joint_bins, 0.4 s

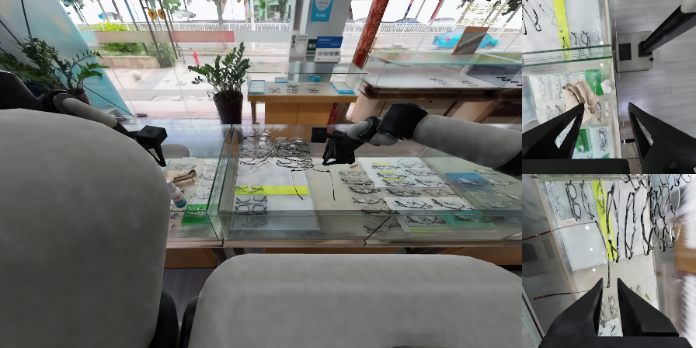R joints -41 69 -41 -133 12 49 -48, 495 -160 67, 30 29 -91, 95 -20 25, 22. L joints -53 108 -50 -120 25 -10 -74, 363 338 137, -2 -34 -94, -100 9 -1, 70. Torso joints 640. Base. Camera 62 61 439, 70 0 -71, 0 -100 0

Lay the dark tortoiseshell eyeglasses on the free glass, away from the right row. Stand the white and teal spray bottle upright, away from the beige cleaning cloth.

119 128 117 133 134 124 133 62 130 128 126 126 126 128 131 197 128 128 128 128
